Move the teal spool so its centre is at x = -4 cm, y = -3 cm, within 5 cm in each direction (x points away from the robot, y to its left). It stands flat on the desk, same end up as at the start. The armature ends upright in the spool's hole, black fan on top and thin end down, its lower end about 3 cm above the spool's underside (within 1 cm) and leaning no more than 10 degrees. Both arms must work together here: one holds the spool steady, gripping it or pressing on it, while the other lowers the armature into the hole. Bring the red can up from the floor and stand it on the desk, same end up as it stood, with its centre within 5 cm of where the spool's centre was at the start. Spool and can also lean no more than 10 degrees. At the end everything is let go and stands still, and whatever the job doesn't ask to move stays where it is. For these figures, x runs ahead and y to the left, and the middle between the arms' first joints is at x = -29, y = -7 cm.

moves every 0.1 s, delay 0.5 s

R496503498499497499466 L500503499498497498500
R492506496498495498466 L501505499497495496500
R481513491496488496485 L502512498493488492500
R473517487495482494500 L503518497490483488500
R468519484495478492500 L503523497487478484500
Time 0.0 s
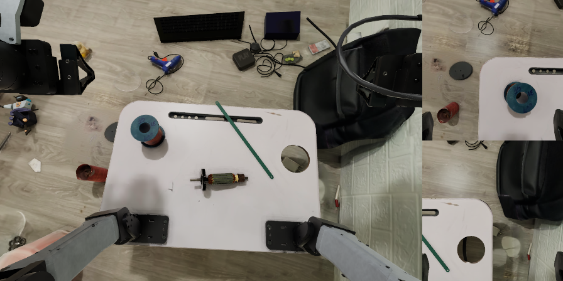C575 R574583297502590543600500495098 L436580301502588547600499497098

R468520483496476491500 L504524497487475482500
R468521484496475490500 L506524497487474480500
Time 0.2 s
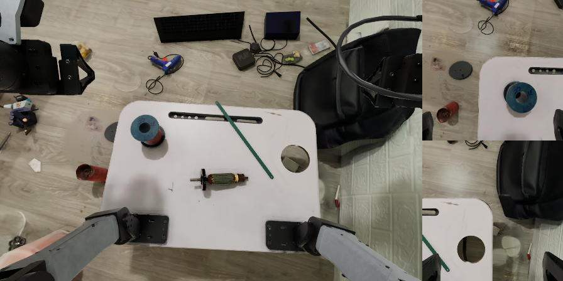C575 R574584296502591542600500496072 L436580300502588547600499498098

R469521484495475490500 L507523496487472480500
R469522484495476490500 L507523496487472479500
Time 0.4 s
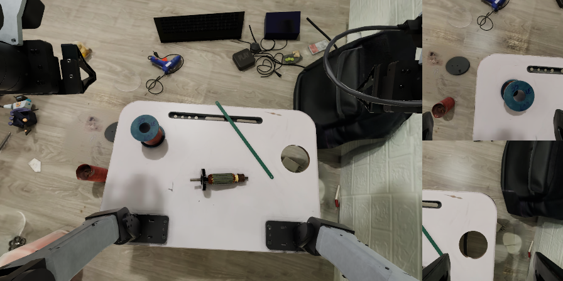C575 R570587295499592539600499503065 L436582300503590543600495504098

R470522484495476490500 L508523496486472479500
R470522484495476490500 L508522496486472479500
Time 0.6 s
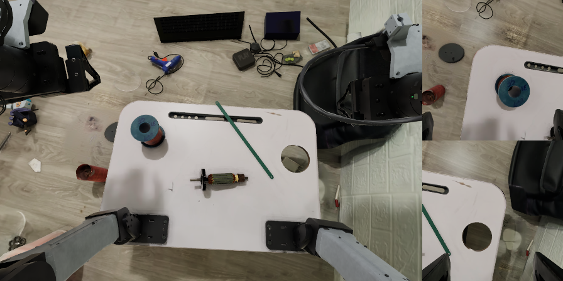C575 R564591292497594535599497516065 L436586299504593537598490515098

R470522485496476490500 L509522497486472479500
R470522486496477491500 L509522497486472479500
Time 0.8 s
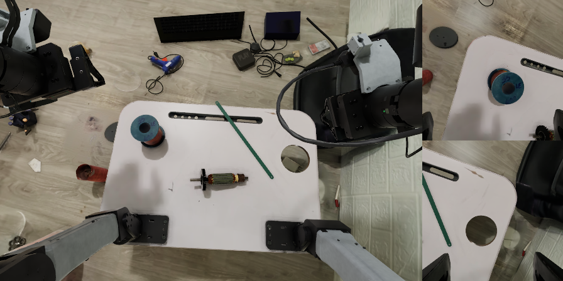C575 R556596288496595530594493535065 L437591298509595529593482532098

R470523486495477491500 L509522497486472479500
R469524487494477491500 L509521498486472479500
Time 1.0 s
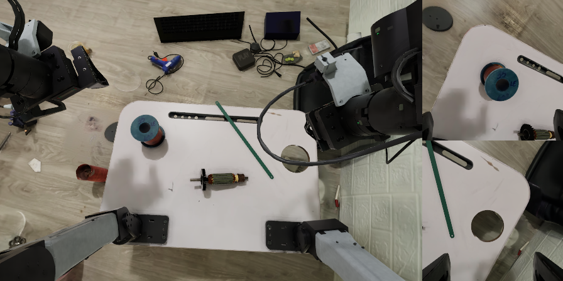C575 R550601285496597525587491548065 L437595297514596523586476546098

R469526487494477490500 L509520499487472479500
R469526486494476491500 L508520501488472479500
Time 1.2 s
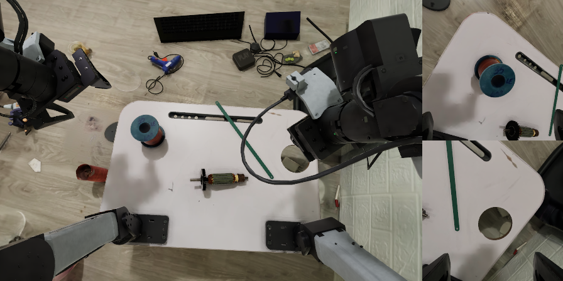C575 R545604283497598521581490558065 L438598297518596519579474556098

R469526486494476491500 L508520501488472479500
R468526486494476491500 L508520501487472479500
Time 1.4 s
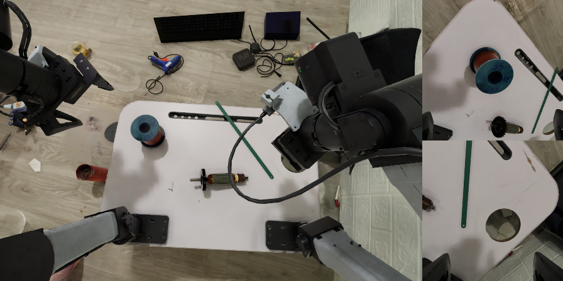C575 R539608279498598518572489569065 L438602296525596514567472568098

R468526486494476491500 L509520502487473479500
R469526486494476491500 L509519502487473479500
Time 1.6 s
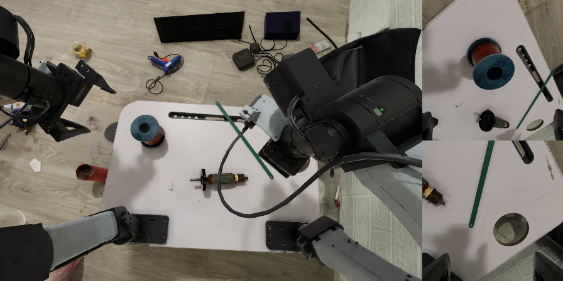C575 R533612277500599514561489579065 L439606294532594510555473579098

R469527486494476492500 L509518502487473479500
R471525488495478493500 L508515502488474481500
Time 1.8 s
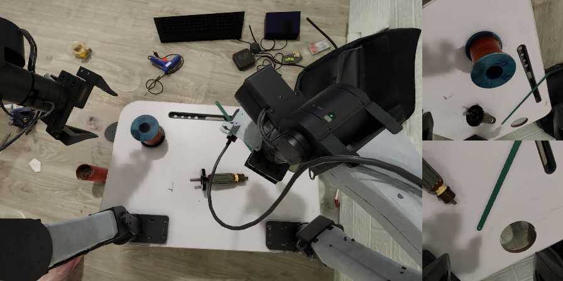C575 R528616274503599510549490587065 L440610294539592508540475588098

R474521489495480494500 L507513503489476482500
R478516492496483495500 L506510503491480485500
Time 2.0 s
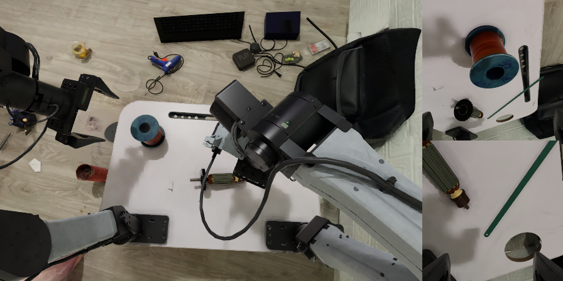C575 R520622270507600505533493594065 L441615293548588507522480596098

R479511495498485497500 L505508504493483486500
R481505499499489500500 L504504504496487489500
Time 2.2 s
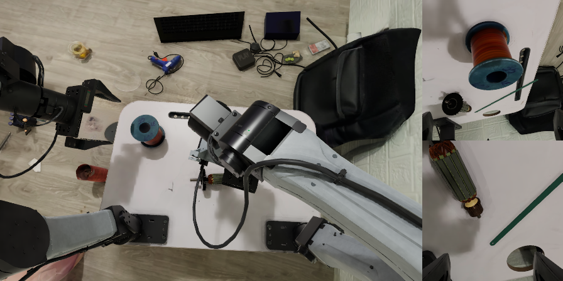C575 R516626268510599503523495597065 L441618292553585507511485598098

R484501501500492501500 L503502505497490492500
R488498503501495502500 L503499505499493494500
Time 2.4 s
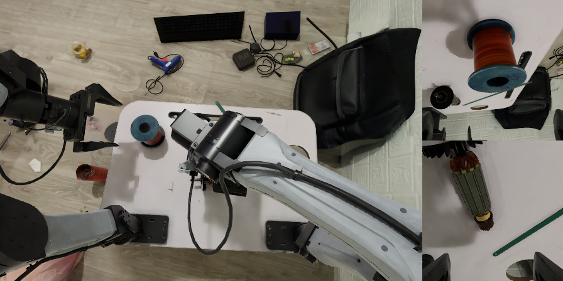C575 R511632264516599500509499600065 L442622292560580509495493600098

R489497503501497502500 L502499505500495495500
R491496504502498502500 L501499504501497496500
